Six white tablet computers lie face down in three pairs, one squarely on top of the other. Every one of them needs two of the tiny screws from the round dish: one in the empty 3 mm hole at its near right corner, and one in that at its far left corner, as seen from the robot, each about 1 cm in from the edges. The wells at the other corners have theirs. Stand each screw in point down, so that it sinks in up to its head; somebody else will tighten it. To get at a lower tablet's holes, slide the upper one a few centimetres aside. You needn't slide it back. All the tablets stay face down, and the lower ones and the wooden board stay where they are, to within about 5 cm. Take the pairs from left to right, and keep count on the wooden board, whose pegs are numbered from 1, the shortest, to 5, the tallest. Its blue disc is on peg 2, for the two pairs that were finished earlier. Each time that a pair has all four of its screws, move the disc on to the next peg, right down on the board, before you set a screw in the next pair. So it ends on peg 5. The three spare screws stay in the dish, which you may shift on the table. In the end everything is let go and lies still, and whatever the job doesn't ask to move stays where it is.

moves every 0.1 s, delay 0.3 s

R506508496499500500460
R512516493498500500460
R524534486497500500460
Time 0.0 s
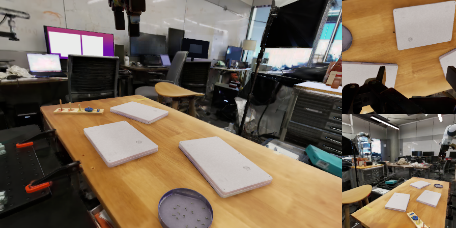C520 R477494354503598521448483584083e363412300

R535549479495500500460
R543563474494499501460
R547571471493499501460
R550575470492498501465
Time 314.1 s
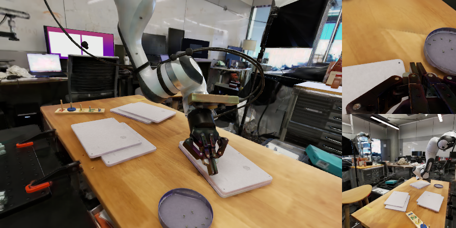C520 R534568338517560422402499478002e440445374

R502499500
hold
hold
hold
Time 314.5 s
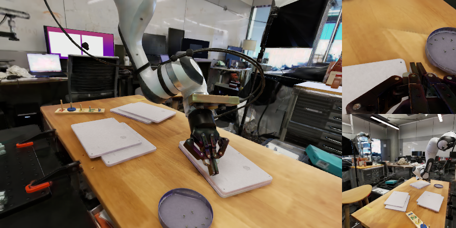C520 R535569338518560422403500478002e440446374

hold
R506501493
R512503486499501500498
R516504482498501500497
R518507481
R515507486498499501497
R511506491
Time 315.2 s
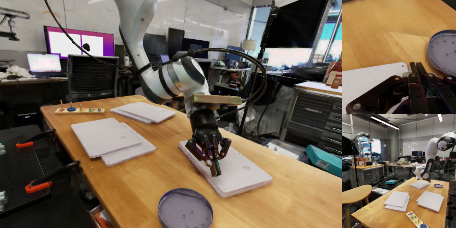C520 R537569335517559421402500479002e441447374

R507505496498498501497
R505503499498498501497
R504502500498498501498
R503501500497498501497
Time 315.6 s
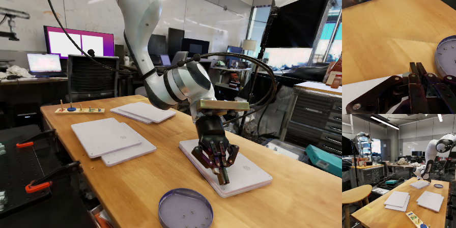C520 R540570331517558420402501480002e443450374

R502500500497498501497
R501499500497499501498
R501498500497499500498
R501497500496499500498
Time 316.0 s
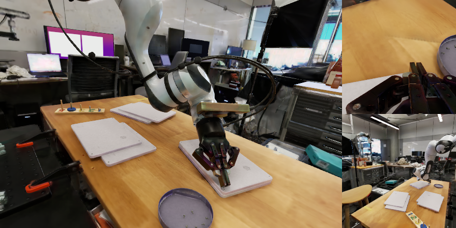C520 R541572331517557420402501479002e444452374

R500497500496499500498
R499498500496499500497
R499499500497500500497
R500500499497500499498
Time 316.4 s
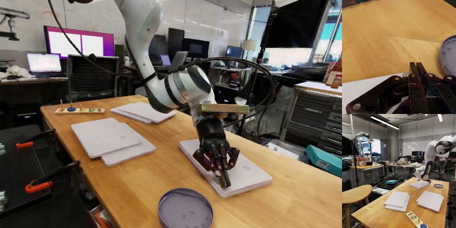C520 R541572332518556419402500478002e444453375

hold
hold
R500500499498500499497
R500500499498501498497
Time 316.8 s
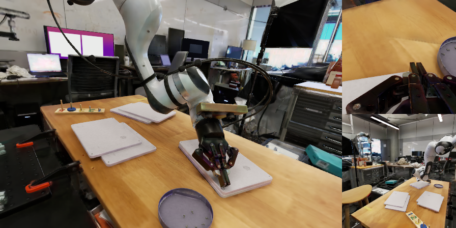C520 R541572332518553417403499478002e444454376

R500501500498501498498
R500502501498500499497
R500502500498500499498
R500501500498500499497
